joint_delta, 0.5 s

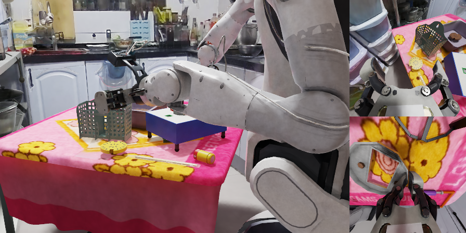R joints 13 -68 -87 -62 57 -14 29, 523 -371 33, 19 4 -98, 25 -97 1, 3. L joints 112 -79 -89 -121 79 -2 -26, 454 247 193, 95 -13 -29, -13 -99 0, 126. Camera -159 890 395, 52 -81 -28, -84 -54 0

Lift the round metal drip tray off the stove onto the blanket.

R473497507522502497493497
